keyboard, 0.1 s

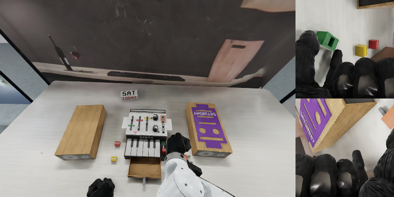R 149 531 188, 41 91 5, -2 7 -100, 54, tips -18 -108 188, -19 -179 188, -4 -125 121, 9 -128 111, 20 -126 100. L -200 594 73, -38 87 33, 65 0 76, 37, tips -2 117 188, -5 170 186, 1 124 124, 13 124 111, 23 124 101. Camera 613, -1 74 67, 100 1 0

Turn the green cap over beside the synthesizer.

R> d5 f18 s5 k1 q4 l3 z3 L> z3
